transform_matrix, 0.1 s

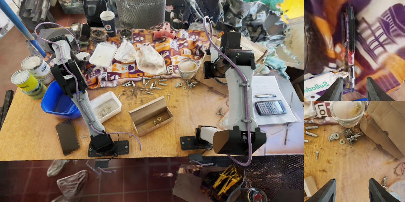R 250 -257 275, 47 0 -88, 0 -100 1, 37. L 456 403 67, 6 -6 -100, -45 -89 3, 27. Camera -179 25 874, 45 -3 -89, -7 -100 0
right matrix: 0.884 0.001 0.467 0.250 0.003 -1.000 -0.004 -0.257 0.467 0.005 -0.884 0.275; gripper: 0.037
left matrix: 0.892 -0.448 0.061 0.456 -0.445 -0.894 -0.062 0.403 0.082 0.028 -0.996 0.067; gripper: 0.027

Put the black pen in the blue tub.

right matrix: 0.884 0.001 0.468 0.250 0.004 -1.000 -0.004 -0.257 0.468 0.005 -0.884 0.276; gripper: 0.038
left matrix: 0.882 -0.464 0.077 0.463 -0.461 -0.886 -0.050 0.405 0.092 0.009 -0.996 0.042; gripper: 0.028
